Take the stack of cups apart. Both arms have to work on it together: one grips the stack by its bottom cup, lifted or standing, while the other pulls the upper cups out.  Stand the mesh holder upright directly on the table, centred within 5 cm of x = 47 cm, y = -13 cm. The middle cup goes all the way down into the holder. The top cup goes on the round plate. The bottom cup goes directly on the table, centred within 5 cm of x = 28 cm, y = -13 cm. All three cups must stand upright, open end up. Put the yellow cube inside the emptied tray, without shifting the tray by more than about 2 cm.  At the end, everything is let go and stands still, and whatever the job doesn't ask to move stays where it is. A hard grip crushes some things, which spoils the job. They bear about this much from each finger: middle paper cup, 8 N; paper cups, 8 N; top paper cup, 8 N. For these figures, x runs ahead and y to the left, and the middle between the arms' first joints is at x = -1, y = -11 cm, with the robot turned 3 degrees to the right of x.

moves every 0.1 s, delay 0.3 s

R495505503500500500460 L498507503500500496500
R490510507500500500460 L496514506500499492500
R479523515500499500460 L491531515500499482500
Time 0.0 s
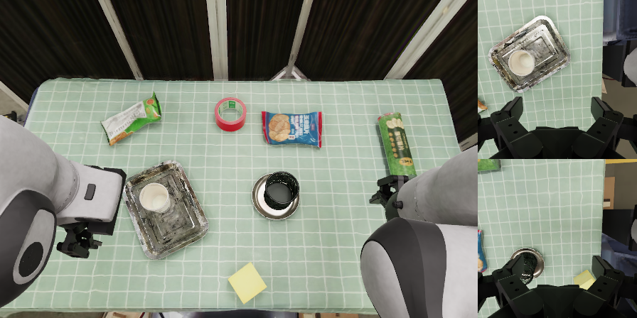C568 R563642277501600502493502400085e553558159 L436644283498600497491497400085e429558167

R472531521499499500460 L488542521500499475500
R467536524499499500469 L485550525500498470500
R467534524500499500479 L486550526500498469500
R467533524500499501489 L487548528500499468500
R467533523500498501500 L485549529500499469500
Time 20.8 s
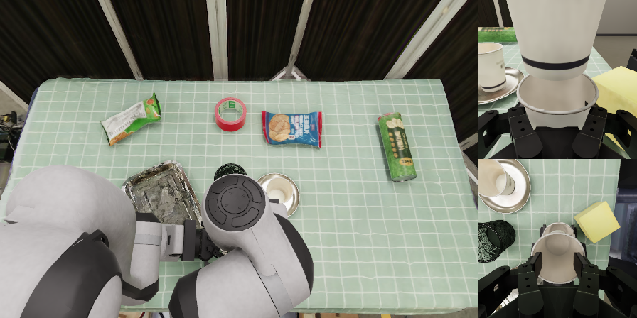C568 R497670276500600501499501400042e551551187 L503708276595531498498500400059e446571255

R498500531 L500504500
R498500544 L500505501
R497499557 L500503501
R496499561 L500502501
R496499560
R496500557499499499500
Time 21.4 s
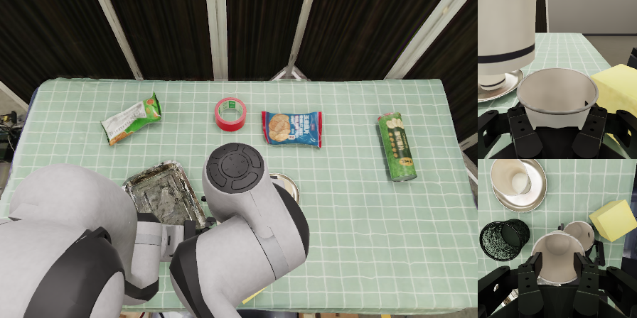C568 R497669290499600501499501400042e549551197 L503709276595531498498500400059e446571256

R497513540
R498525526
R500539509
R500542505
R500537501
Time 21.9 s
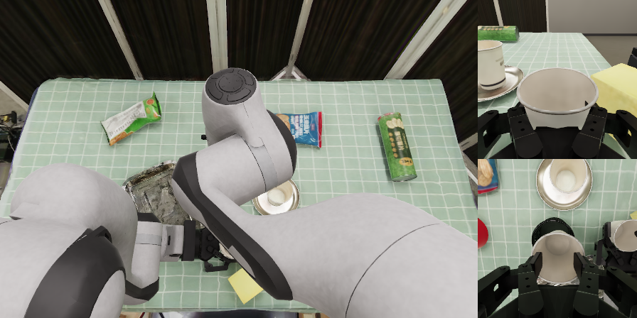C568 R496672316499600500499500400042e545556221 L502709276595531498498500400059e446572256

R499531502
R500520502
R500515502
R500511501
R499511501
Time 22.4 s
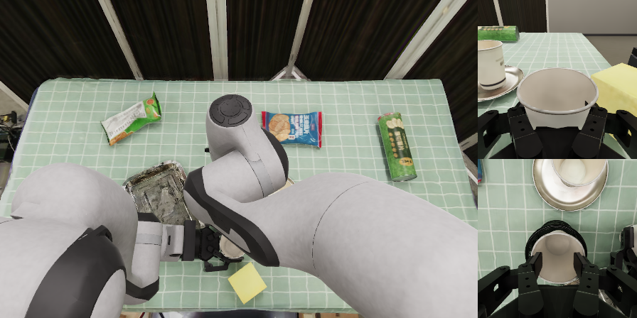C568 R496691317499600500500500400042e543561232 L503709276595531498498500400059e446572256

R500507501
R500503502
hold
hold
hold
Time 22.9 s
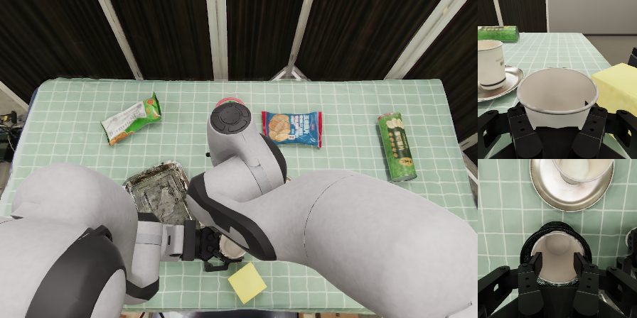C568 R496696318499600500500500400042e543563235 L503709276595531498498500400059e446572256

hold
R500500500500501499488 L500500500500500500514
R500500500500501499488 L500500500500500500514
R500500500500500500492 L500499500500500500511
L501498499
hold
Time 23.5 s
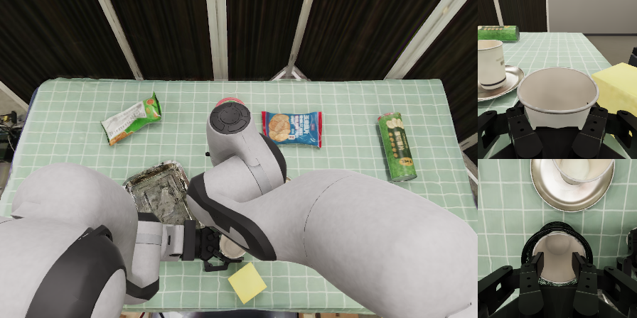C568 R496696318500600500499500400034e542563235 L502709277595531499499500400067e446572256

R500500500 L500500500
L500500500
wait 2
R500493500 L493498500
R501487500 L487496500
R502476495500502499500 L469489499
R502471489499503499500 L456483499
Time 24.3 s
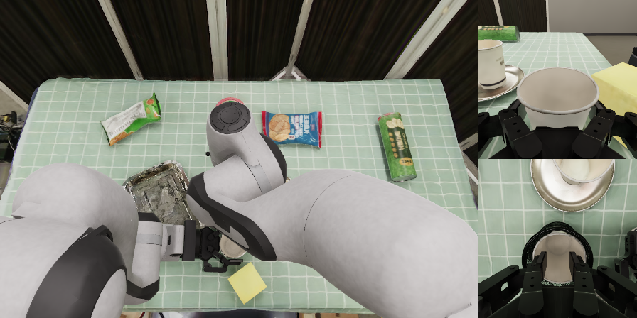C568 R496695318500600500499500400030e543563235 L502709277595531499499500400073e445571256

R505481471499511500500 L443479501
R508494458500518500500 L440478502
R510504449501520499500 L440479508
R507502451501520500500 L441478513
R507499452500520500500 L442479517
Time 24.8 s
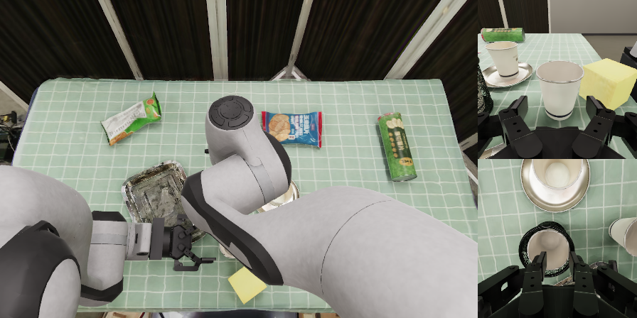C568 R497685311500600499487499401030e544558225 L482703278595531500499500400073e436567252

R509500452501520500500 L442479516
R508501451501520500500 L442479515
R508501451501520500500 L442479516
R508500452500520500500 L442480516
R508500452500520500500 L442481516
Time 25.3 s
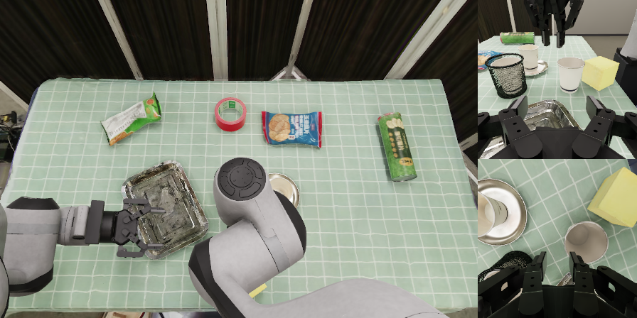C568 R501687285500600500450500413030e547552205 L451692286595531500499501400073e423564248

R507501453501519500500 L448483514
R507500455501518500500 L453484513
R505500468501513500500 L469490509
R503499480500508500500 L480494505
R501500493499504500500 L493499501
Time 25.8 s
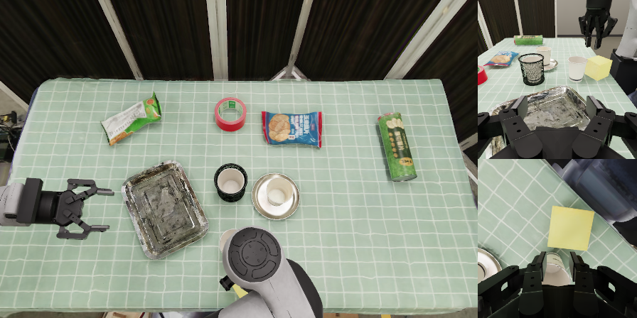C568 R504687260501600500422500437030e551551184 L422682296595531500499501400073e415566248

R500500498 L498500499
R499499500
R499499500
hold
hold
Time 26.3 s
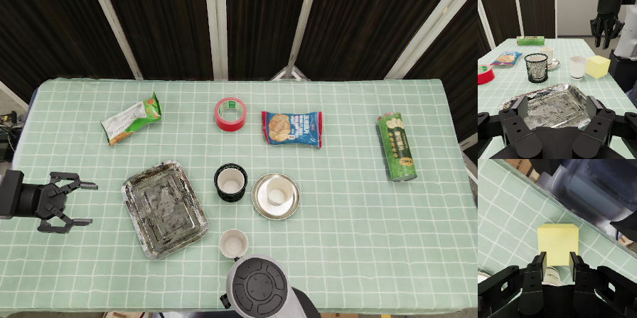C568 R505687253500600500416500446030e555552175 L415680298595531499499500400073e412568250

hold
hold
R500505500500500500540
R500511500500500500540
R500516501501500500540
R499517501501500500540
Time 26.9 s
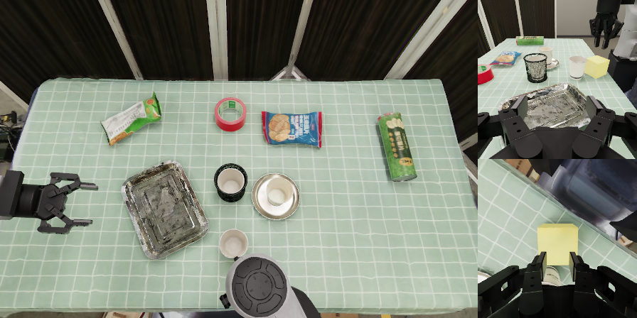C568 R505687253501600500416500446032e554552176 L415680298595531499499500400073e412568250

R500516501501500500532
R500516502500500500523
R500517502500500500514
R499517502
R499521501
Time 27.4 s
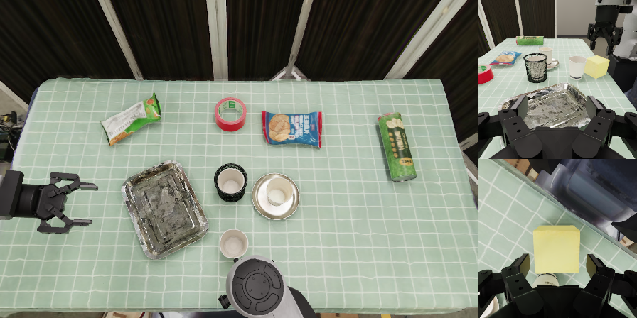C568 R505695253500600500416500446076e550551185 L415680298595531499499500400073e412568250

R500526501
R500523501
R499517502
R499506502
hold
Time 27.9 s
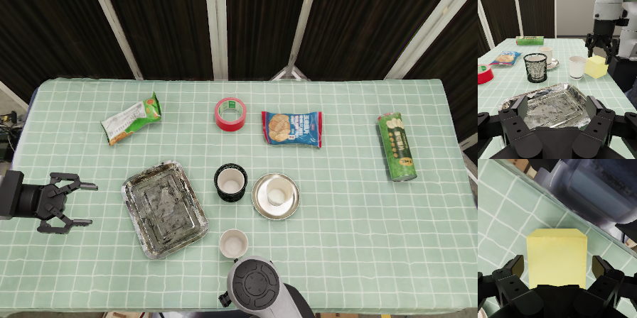C568 R505706253500600499416500446085e545551199 L415680298595531499499500400073e412568250

hold
hold
R499499500501500500465
R500499500501500500465
R501500500500500500469
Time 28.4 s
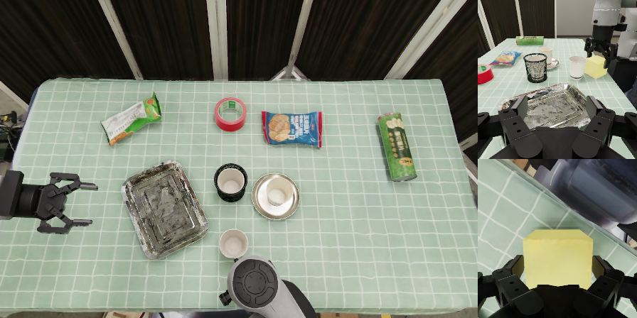C568 R505709253500600499416500446085e543552206 L415680298595531499499500400073e412568250

R501500500500500500480
R500493500500500500489
R500486500500500500492
R499467499500499500492
R499455498500499500492
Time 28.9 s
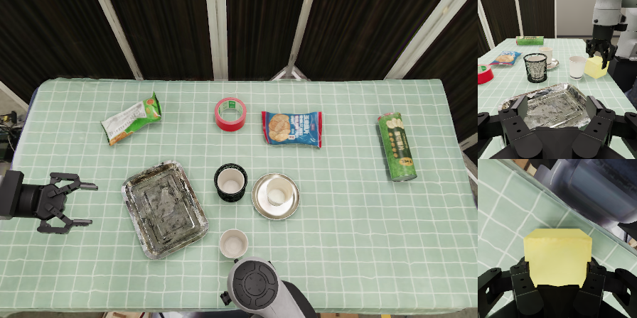C568 R505708253500600500416500446058e544552203 L415680298595531499499500400073e412568250

R496443501
R494440503
R479455517499498500490
R465472529499495500490
R455494540498493499490
